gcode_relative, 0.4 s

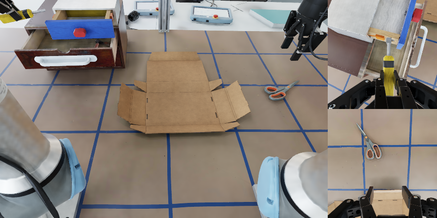R 437 -370 242, 0 0 -100, -100 -2 0, 60. L 565 477 288, 22 -27 -94, -93 -35 -12, 22. Camera -78 32 577, 65 -3 -76, -2 -100 2

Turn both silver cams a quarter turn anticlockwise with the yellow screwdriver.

T1 G91 G1 X0.0 Y0.0 Z0.0 A0.0 B0.0 C0.0 S60.4
T2 G91 G1 X0.2 Y-0.9 Z0.0 A0.0 B-0.1 C-0.7 S0.3
